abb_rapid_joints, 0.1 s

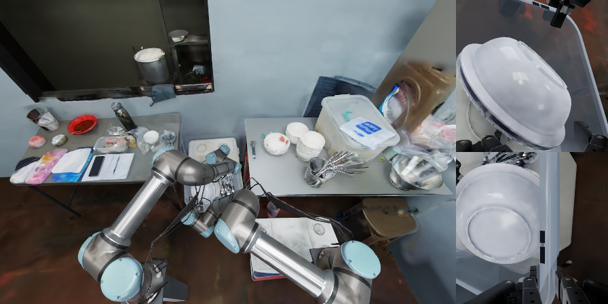R joints 144 -8 68 -176 -116 -47, 462 264 -279, 58 5 -81, -81 -7 -58, 23. L joints 54 -14 58 -103 -72 -39, 648 192 -264, -22 55 -81, 11 83 54, 80. Camera -97 50 971, 62 -3 -78, -7 -100 -1
T_ROB_R: MoveAbsJ [143.9,-7.7,67.9,-175.7,-116.1,-46.7], vmax, fine, tool0;
T_ROB_R: g_MoveTo 22.7;
T_ROB_L: MoveAbsJ [53.6,-13.6,58.0,-102.7,-72.0,-39.0], vmax, fine, tool0;
T_ROB_L: g_MoveTo 80.5;

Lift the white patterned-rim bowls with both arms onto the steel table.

T_ROB_R: MoveAbsJ [143.8,-7.8,68.0,-175.6,-116.3,-46.7], vmax, fine, tool0;
T_ROB_R: g_MoveTo 0.3;
T_ROB_L: MoveAbsJ [54.6,-12.8,55.1,-96.3,-75.1,-50.8], vmax, fine, tool0;
T_ROB_L: g_MoveTo 81.0;
